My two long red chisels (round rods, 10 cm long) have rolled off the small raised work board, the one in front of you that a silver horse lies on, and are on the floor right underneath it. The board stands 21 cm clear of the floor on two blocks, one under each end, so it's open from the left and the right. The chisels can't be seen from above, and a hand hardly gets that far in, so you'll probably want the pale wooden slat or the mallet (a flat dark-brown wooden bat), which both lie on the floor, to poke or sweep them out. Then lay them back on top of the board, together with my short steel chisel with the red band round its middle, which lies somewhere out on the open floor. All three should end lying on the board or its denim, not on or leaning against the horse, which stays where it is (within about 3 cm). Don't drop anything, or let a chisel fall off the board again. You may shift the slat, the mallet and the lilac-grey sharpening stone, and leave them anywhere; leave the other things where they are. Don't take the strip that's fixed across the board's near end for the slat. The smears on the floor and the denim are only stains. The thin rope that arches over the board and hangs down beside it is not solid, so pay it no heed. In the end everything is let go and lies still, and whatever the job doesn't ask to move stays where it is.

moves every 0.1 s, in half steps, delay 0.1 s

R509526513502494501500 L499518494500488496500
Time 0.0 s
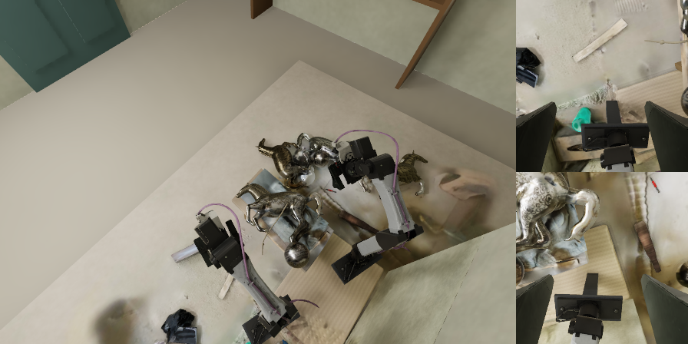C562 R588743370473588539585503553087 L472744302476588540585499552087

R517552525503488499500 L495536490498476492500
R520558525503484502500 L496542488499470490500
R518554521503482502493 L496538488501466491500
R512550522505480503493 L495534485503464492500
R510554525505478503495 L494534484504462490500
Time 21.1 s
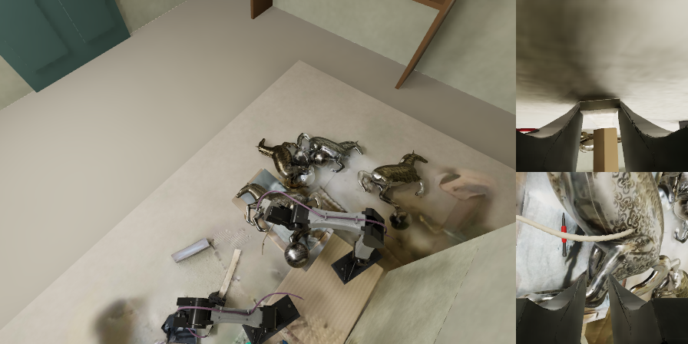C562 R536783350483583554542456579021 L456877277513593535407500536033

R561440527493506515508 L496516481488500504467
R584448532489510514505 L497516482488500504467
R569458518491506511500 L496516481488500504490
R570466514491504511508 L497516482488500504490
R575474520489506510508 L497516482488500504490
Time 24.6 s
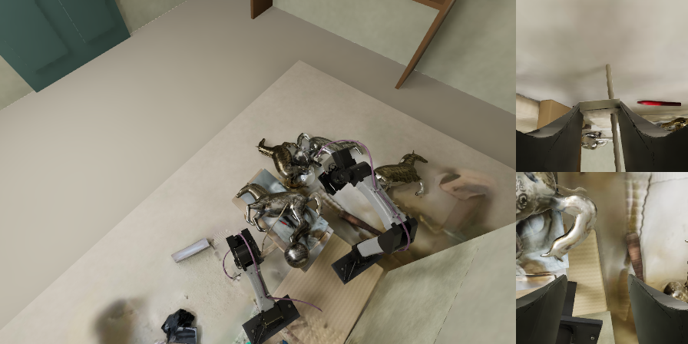C562 R584769376475591534573495568060 L507866323527594519443500582033

R502486497 L516506520498494503490
R502488497 L514508516496494502490
R502488497 L512508515497494501490
R502488497 L510506514499494502490
R502488497 L511506512
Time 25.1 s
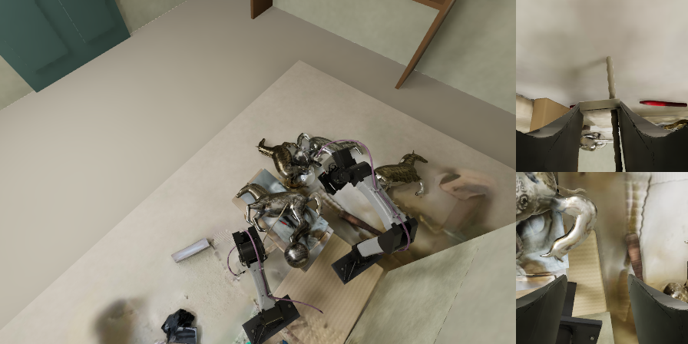C562 R584769376475591534573495568060 L512867327527595518442501581033

R502488497 L511506512
R502488497 L511506509
R502492497 L505504508
R501496498 L500502507
L497502508
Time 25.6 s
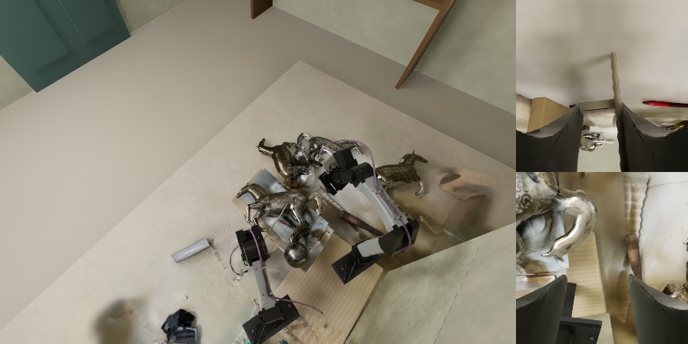C562 R584768376474590535573494568060 L515868328527594518441501581033

L496502507
L498502506
L497502505
L497502505
L497502505
L497502505
L497502505
L498500503
L499500502
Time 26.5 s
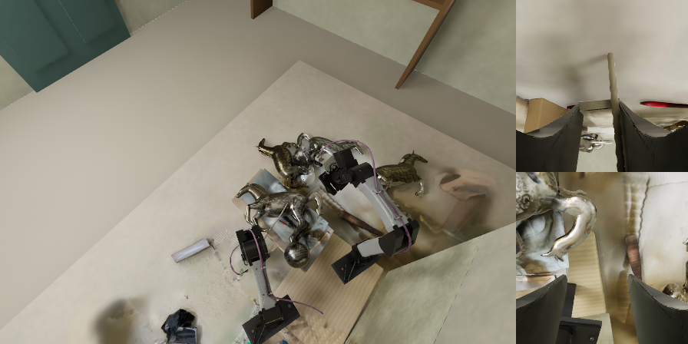C562 R584768376474590535573494568060 L514868328526595519441501580033

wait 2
L506516502496500507490
L513534501492500512490
L512530500494498510490
L502518497496496507490
L478500474
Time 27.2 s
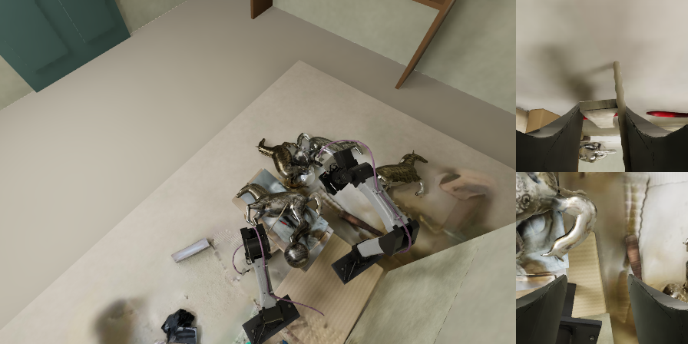C562 R584768376474590535573494568060 L517872329523596516442500581033

L464492449498498499490
L464492434
L452488434500504500490
L448484440505508503490
L440482438507508504490
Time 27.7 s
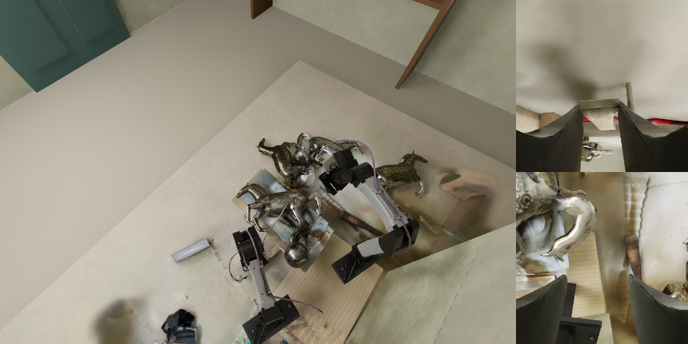C562 R584768376474590535573494568060 L511872320524596515439503579033

L438482437505508503490
L458482459507510504490
L459482457506510506490
L458482447502510504490
L463484455502508504490
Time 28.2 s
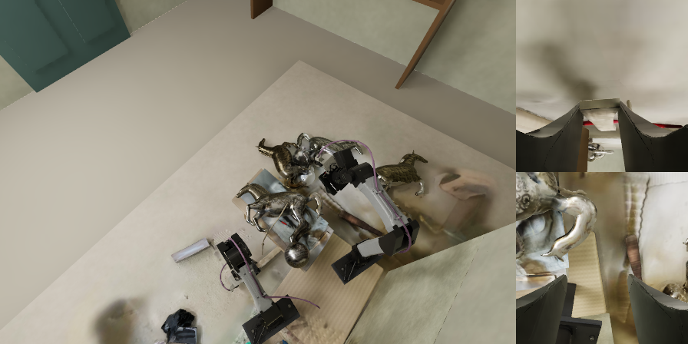C562 R584768376474590535573494568060 L501872309524596516438502579033

L456486453501508506490
L454488446502510508490
L456488453500508507490
L446488458504510509490
L432490461504510512490
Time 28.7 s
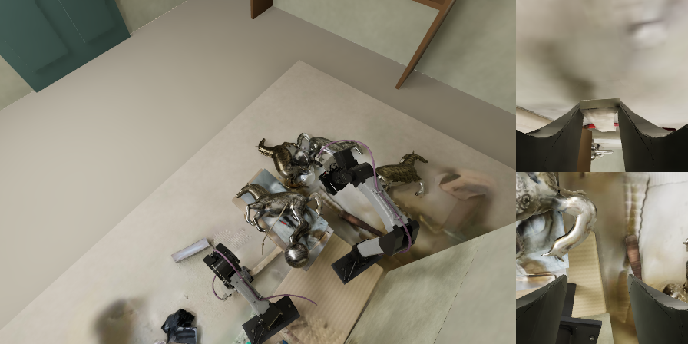C562 R584768376474590535573494568060 L494871300524596515438503578033

L433490467504508512490
L428486464506510513490
L428482454504510512490
L442480461502508511490
L451462469506510509490
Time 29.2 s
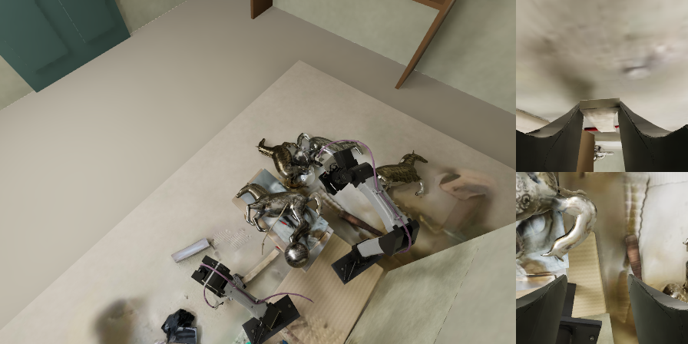C562 R584768376474590535573494568060 L485871292523596516438502578033

L461440472510510504490
L487444501512506503490
L511458535513504506490
L550468556510502499490
L556472550508500495490
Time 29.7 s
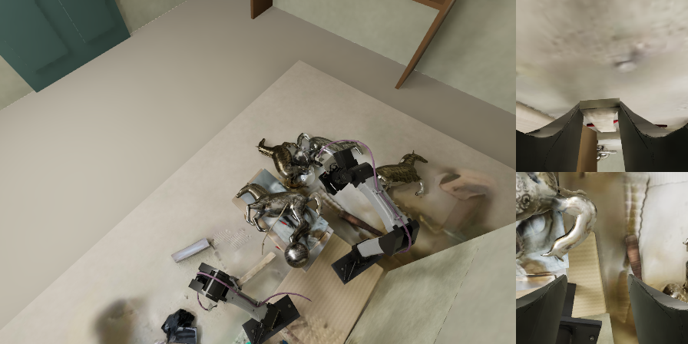C562 R584768376474590535573494568060 L480865290520597517441498581033

L553472551506492494490
L552472557507490497490
L556472562505490496490
L549474553506490494490
L541478543503486495490
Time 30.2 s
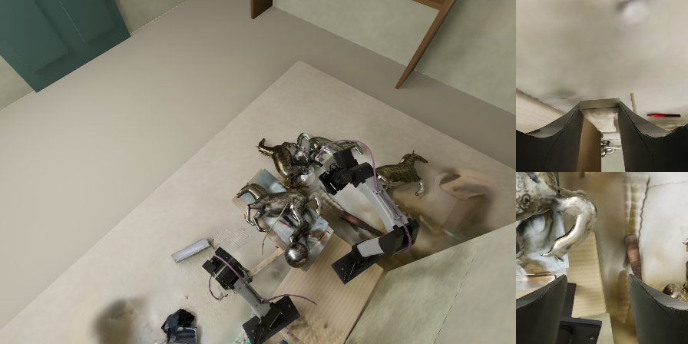C562 R584768376474590535573494568060 L493863300522596517443498582033

L537480535503488495490
L536482533502490494490
L529484528503490495490
L524484525502492497490
L521484518502492497490
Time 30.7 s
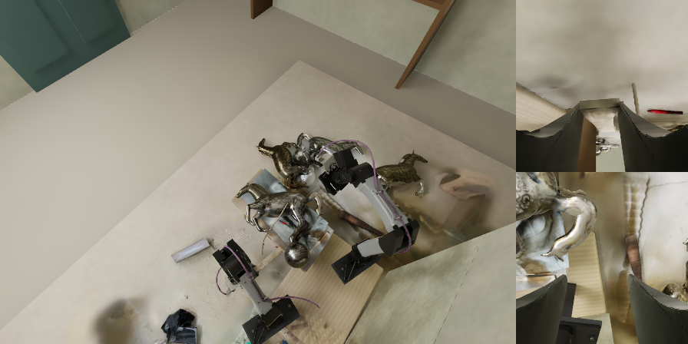C562 R584768376474590535573494568060 L500863305523596517440500580033

L520484517502494497490
L516484515504494498490
L516484515504496498490
L516484515504496498490
L513484513
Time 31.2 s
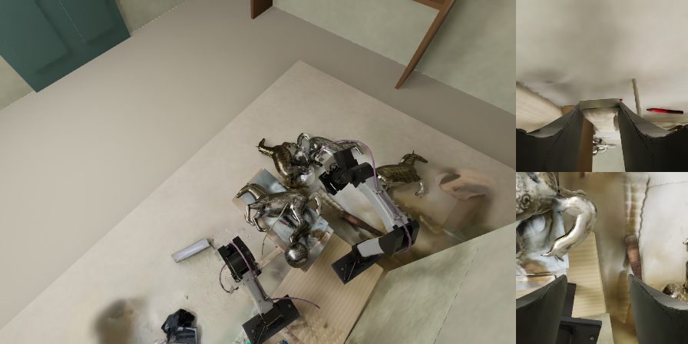C562 R584768376474590535573494568060 L503863308523596516439501579033

L508484510
L503484507
L504484505
L504484505
L504484505
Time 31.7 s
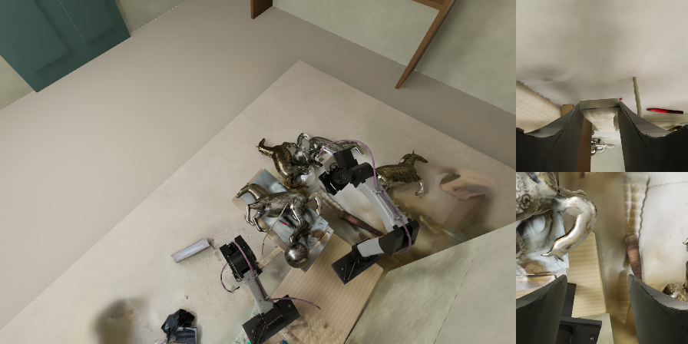C562 R584768376474590535573494568060 L504863309523596516438502579033

L503484507
L503484507
L503486507
L504488505
L501488506
L501490506
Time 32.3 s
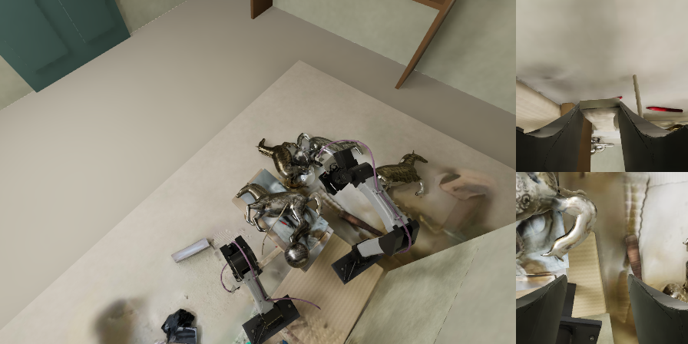C562 R584768376474590535573494568060 L504862308523596517438501578033

L502492504
L502492504
L502492504
L502492504
L502492504
L501494503
hold
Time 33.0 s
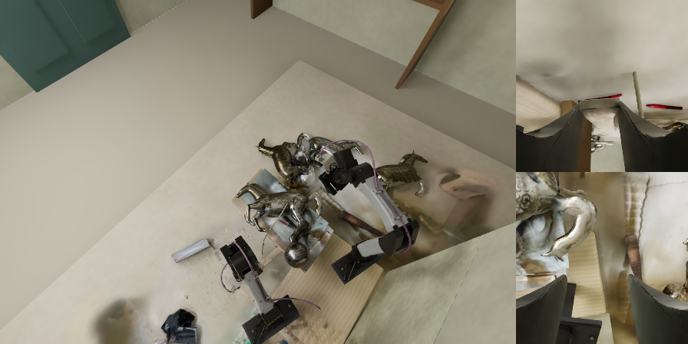C562 R584768376474590535573494568060 L505862309523596517438501578033

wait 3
L477508521504498505490
L457516541508494510490
L438524560511492516490
L450526544506492513490
L452530534501490510490
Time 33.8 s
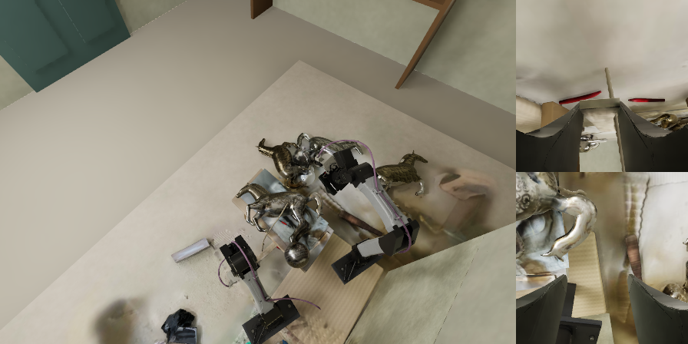C562 R584768376474590535573494568060 L499861317518595526437491578033

L449530536502490511490
L438528548506488516490
L432526554508488517490
L433528552508486517490
L434530548506486516490
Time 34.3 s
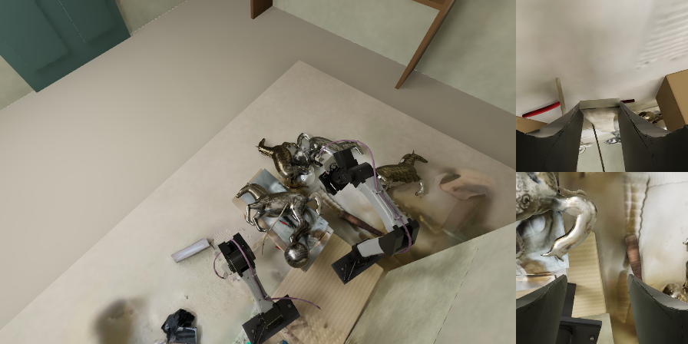C562 R584768376474590535573494568060 L490862329509593536436478574033

L442532553508486517490
L448534559510488518490
L456536557508488517490
L484540559503490514490
L509544563502492511490
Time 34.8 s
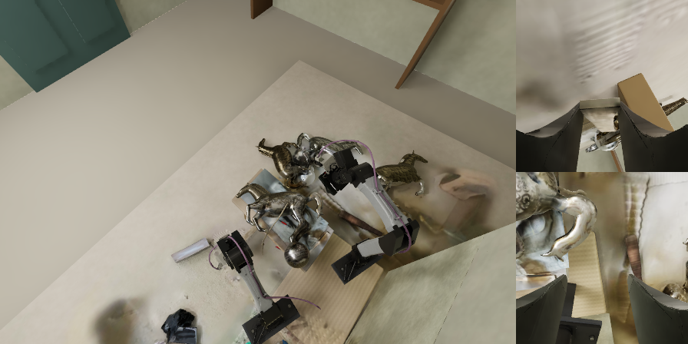C562 R584768376474590535573494568060 L480864342498588547435463567033

L516542549499492509490
L521546545499490509490
L523548546499488509490
L521546542499488509490
L513554520493488507490
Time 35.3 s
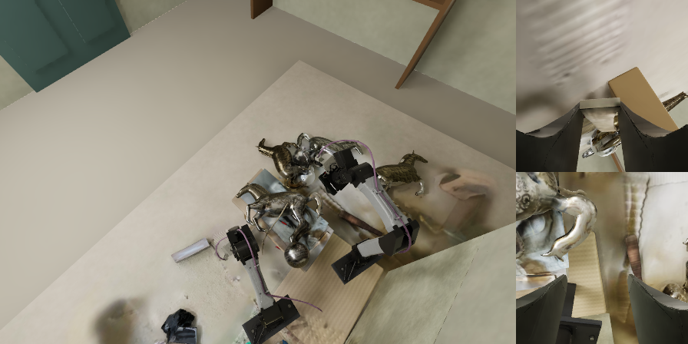C562 R584768376474590535573494568060 L487868356493585552438455564033

L499562502488486507490
L488570492486486507490
L490568486486488507490
L493560486487492506490
L493546486488494504490
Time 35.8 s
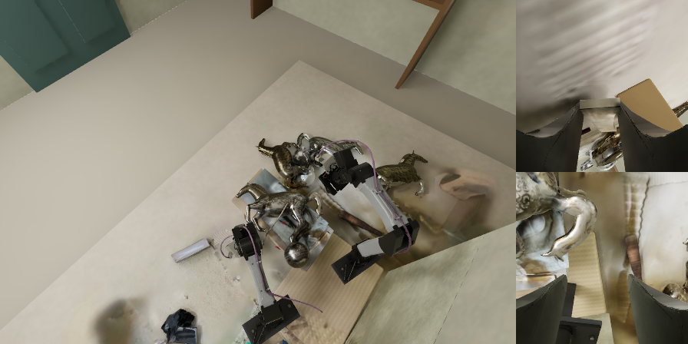C562 R584768376474590535573494568060 L490874359490586550436456563033

L491542485490494505490
L496524488492496505490
L499506494498498503490
L499508494
L498510492
L497508493
L497510493497498505490
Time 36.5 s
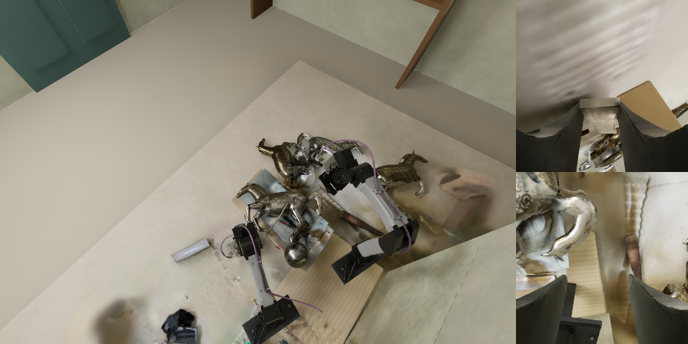C562 R584768376474590535573494568060 L490875360490586550435456562033

L497510493497498505490
L497510493495498504490
L495508492
L494508494
L494508494
L494508494
L494508494
L494508494
L494508494
L500522493491512504490
L507536493486526503490
L497534493489534502490
L490534482491540504490
L486534467490544501490
L481536459491546499490
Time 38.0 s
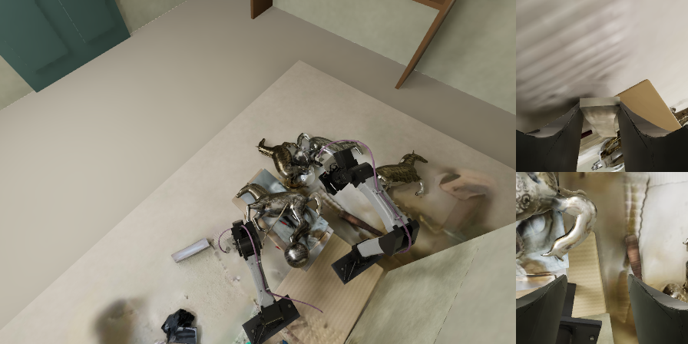C562 R584768376474590535573494568060 L489875363494588548443458570033

L478532460494548498490
L477532462496548500490
L474530462497548501490
L473530464497548501490
L472530463498546499490
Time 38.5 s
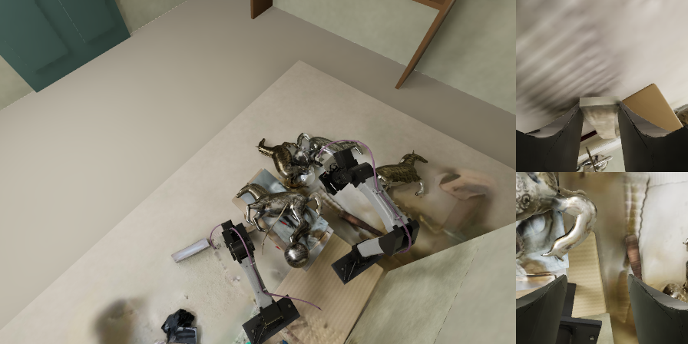C562 R584768376474590535573494568060 L484875359508590543463462585033

L470530464500546500490
L470528464502546501490
L469528466502546501490
L500530488502536504490
L531532515502526508490
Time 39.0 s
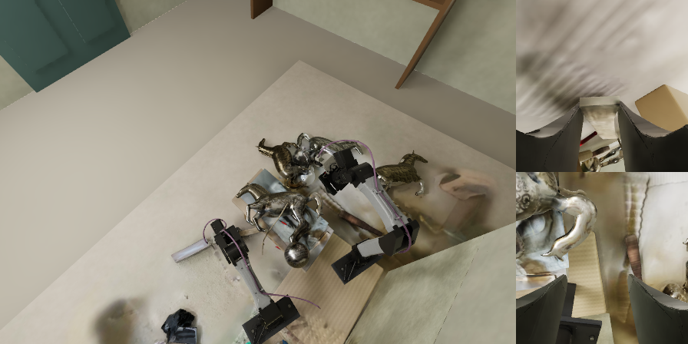C562 R584768376474590535573494568060 L478875356519591538484465592033

L554534520498518506490
L568534524497516505490
L570534521496512502490
L561534516496508502490
L552534497496518500490
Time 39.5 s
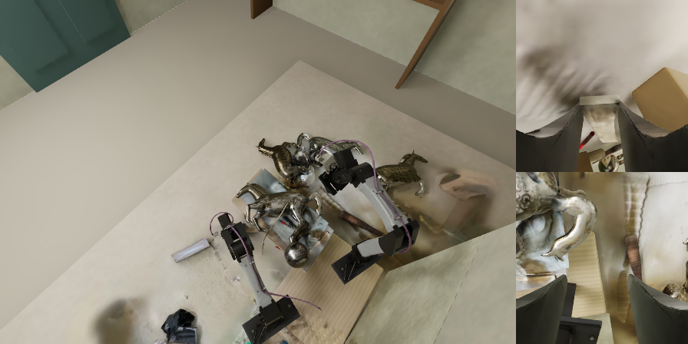C562 R584768376474590535573494568060 L487875361520591537496463593033

L547532482493530496490
L536532473496538495490
L529532473499544497490
L528532471502546497490
L527530470502548497490
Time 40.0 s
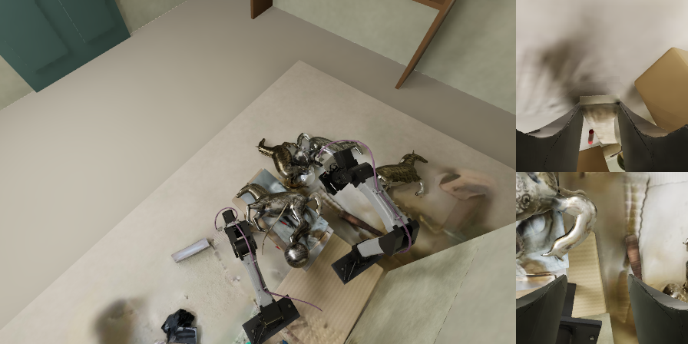C562 R584768376474590535573494568060 L492875362524592532509465593033

L523530465502548497490
L519530462501548498490
L502532456500546500490
L484532451499542502490
L475534451498542503490
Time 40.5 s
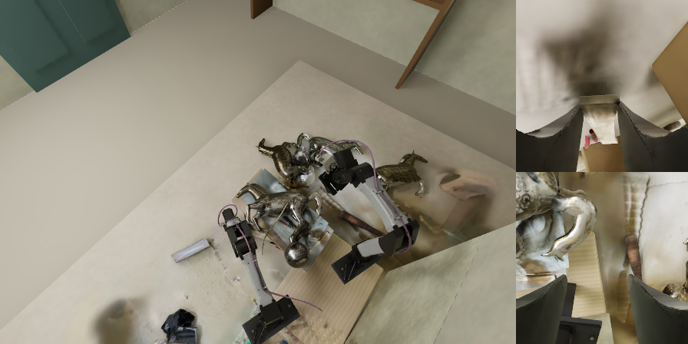C562 R584768376474590535573494568060 L495875357531592522535467588033

L471534448497544505490
L461534442495542508490
L456532439492540512490
L451532435489540514490
L450532437488538516490
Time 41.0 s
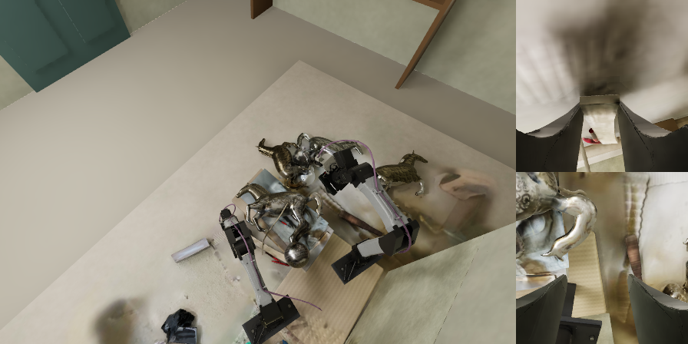C562 R584768376474590535573494568060 L491875348533594509556473578033

L458532454492528512490
L458530461494520510490
L457528463492514509490
L455528462492512509490
L459528464493508507490
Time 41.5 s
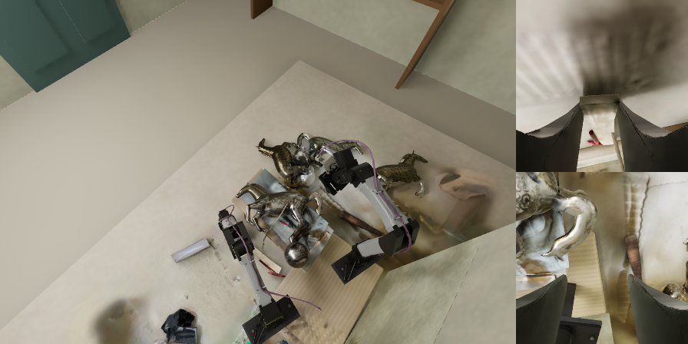C562 R584768376474590535573494568060 L486876342527596499568482571033

L457516470494508510490
L456504476493508515490
L461504482495508511490
L469504489497506508490
L474504495501504506490
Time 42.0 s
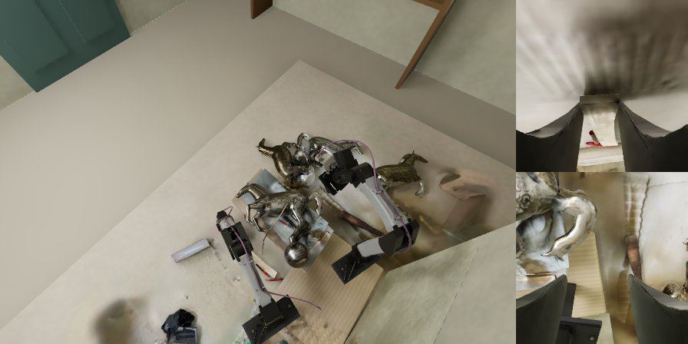C562 R584768376474590535573494568060 L482876338522597493571489570033

L477504499
L478504500
L478502500
L478502500
L483502501
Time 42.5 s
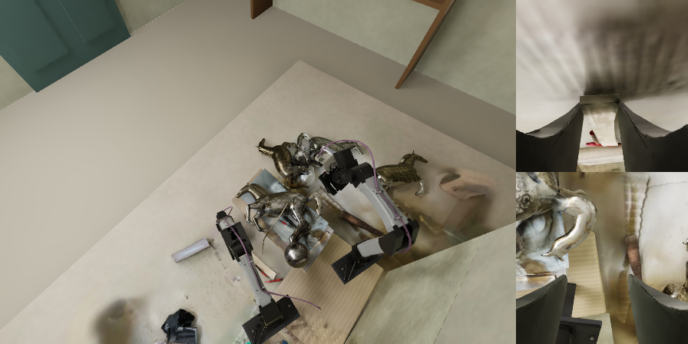C562 R584768376474590535573494568060 L481876338521598493571490569033

L486502503
L486502503
L488502504
L488502504
L488502504
L488502504
L488502504
L488502504
L488502504
L488502504
L488502504
L488502504
L488502504
L488502504
L488502504
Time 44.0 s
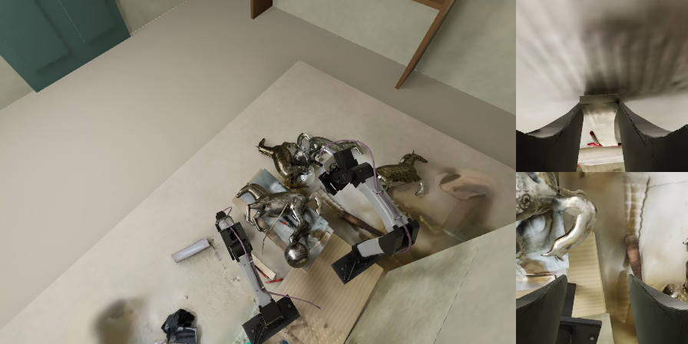C562 R584768376474590535573494568060 L480876337520598492572490569033

L491502504
L496504502
hold
L502504501
L502504501
L513504513496496500490
L525504523493492500490
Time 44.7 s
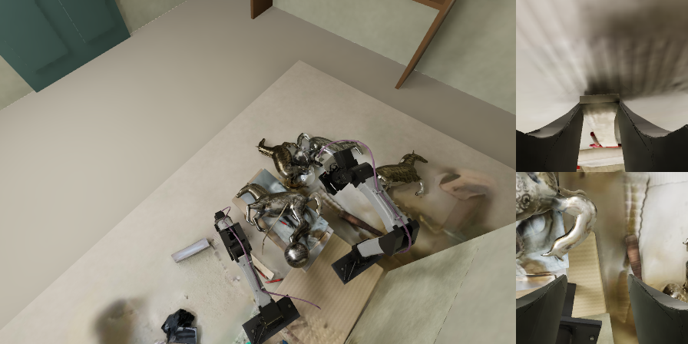C562 R584768376474590535573494568060 L478876338519598494572490569033

L522512536492490497490
L526526531491486492490
L514536533495486490490
L503534533496484491490
L508526524498486492490
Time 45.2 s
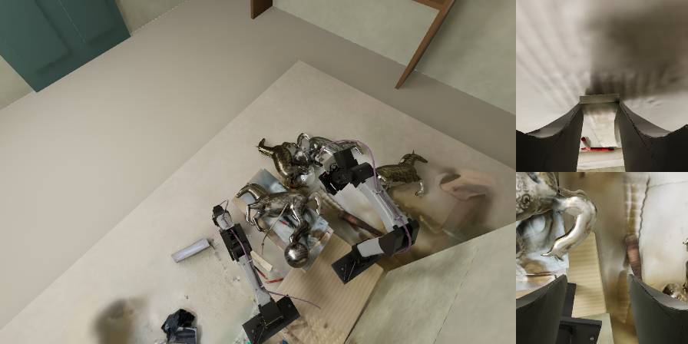C562 R584768376474590535573494568060 L475876347519598493569492572033

L516520515500490493490
L516512508502494494529
L516508505500496496529
L516508501500496496526
L515510498
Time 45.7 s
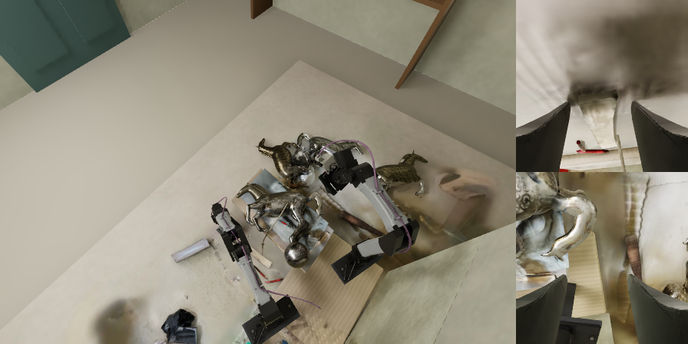C562 R584768376474590535573494568060 L474876350519598495568491573060

L500470488499498497500
L482428479503498499500
L479404451504498505500
L473388442510498511500
L506406442512498515495
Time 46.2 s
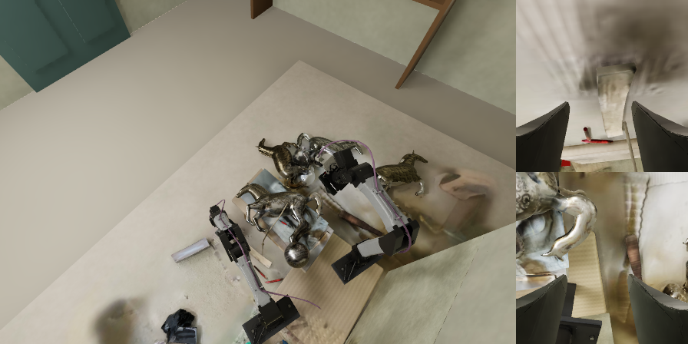C562 R584768376474590535573494568060 L473869344519598495567490573061

L541438443511498516495
L572466437505498515500
L566482445497498508500
L567482450501498510500
L562478452507496514500
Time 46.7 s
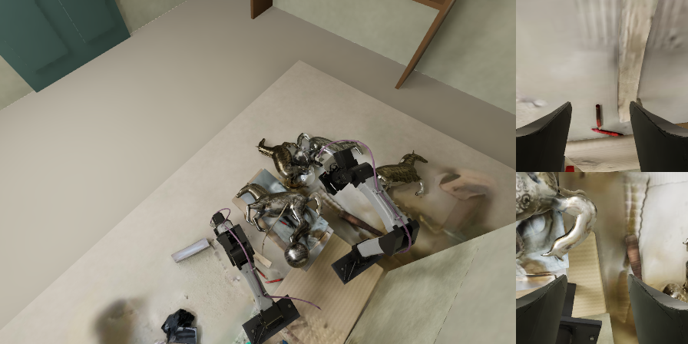C562 R584768376474590535573494568060 L477860332508600504569492572056

L566468438508494517500
L566466433508494517492
L566470431508494517492
L567474429508494517495
L566478426507492519500
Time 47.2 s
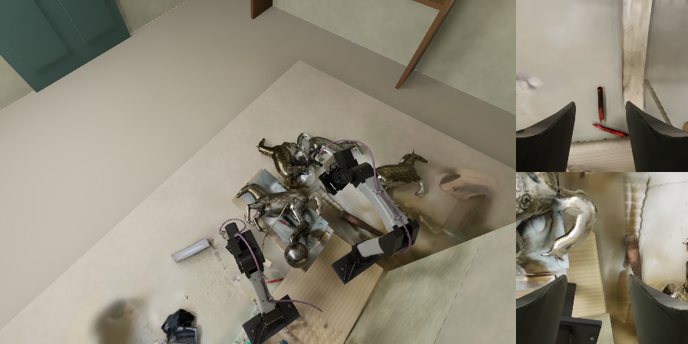C562 R584768376474590535573494568060 L487855322496599512570494571049

L567478424507492519500
L563478424507492519500
L560488425509492520493
L556498427509490520493
L550504430506490516500
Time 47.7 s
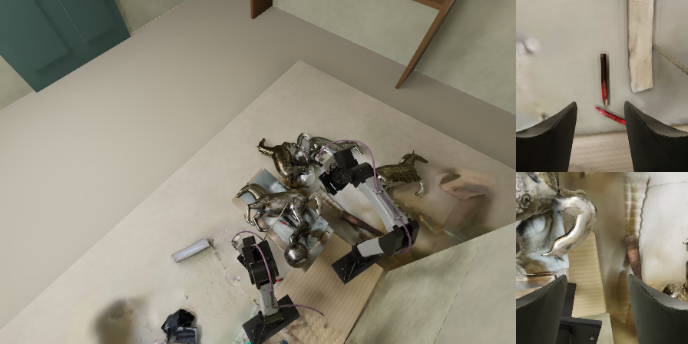C562 R584768376474590535573494568060 L500852308481596523571497570044

L530520450501490510500
L512530474500490504500
L507538485496490502500
L511540476493494500500
L510532488496494500500
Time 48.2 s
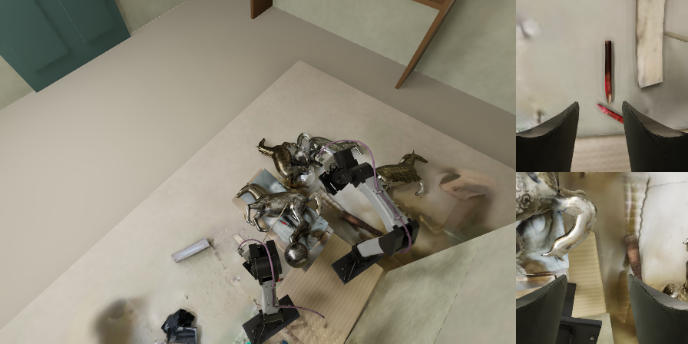C562 R584768376474590535573494568060 L503856303475594525569499572042

L509526494
L510524492
L510524492
L511524490
L511522490
